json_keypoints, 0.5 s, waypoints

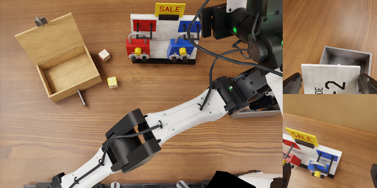R 419 -163 358, 77 22 -60, 27 -96 0, 90. L 291 -339 171, 36 -70 -62, -93 -30 -20, 62. Camera 12 24 910, 33 0 -94, -2 -100 -1
{"right": {"points": [326.9, -189.1, 430.8, 404.1, -110.3, 358.2, 433.8, -216.1, 358.2]}, "left": {"points": [248.4, -255.3, 245.8, 253.4, -351.1, 163.0, 329.5, -326.8, 179.7]}}

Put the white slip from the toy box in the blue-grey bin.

{"right": {"points": [327.0, -189.0, 430.8, 403.9, -109.7, 358.2, 433.9, -216.7, 358.2]}, "left": {"points": [248.2, -274.3, 225.2, 253.3, -367.1, 140.0, 326.1, -344.8, 155.4]}}
